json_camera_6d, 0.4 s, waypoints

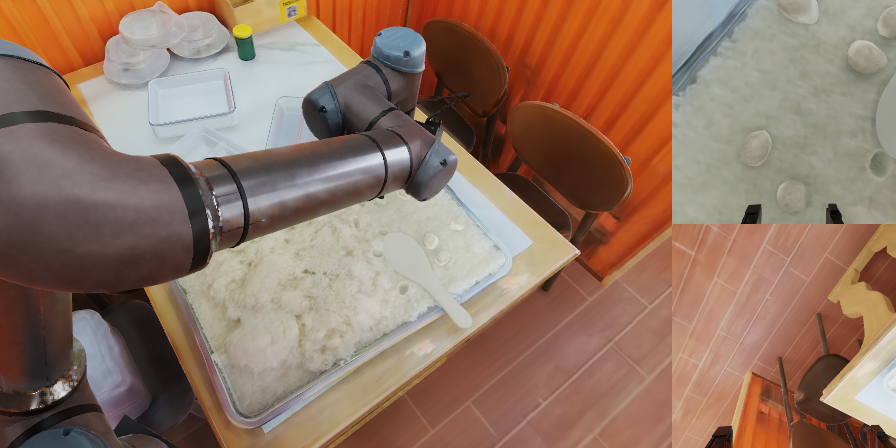R 447 152 341, 22 11 97, -91 -34 25, 88. L 90 -79 860, 0 54 84, -35 79 -51, 45. Camera 795, 0 -54 -84
{"right": {"position": [0.447, 0.152, 0.341], "rotation": [-0.353, 0.935, -0.029, -0.910, -0.335, 0.245], "gripper": 0.088}, "left": {"position": [0.090, -0.079, 0.860], "rotation": [0.938, 0.292, -0.189, -0.348, 0.788, -0.508], "gripper": 0.045}}

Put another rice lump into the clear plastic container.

{"right": {"position": [0.447, 0.152, 0.341], "rotation": [-0.353, 0.935, -0.029, -0.910, -0.335, 0.245], "gripper": 0.088}, "left": {"position": [0.096, -0.054, 0.895], "rotation": [0.937, 0.293, -0.188, -0.348, 0.786, -0.510], "gripper": 0.045}}
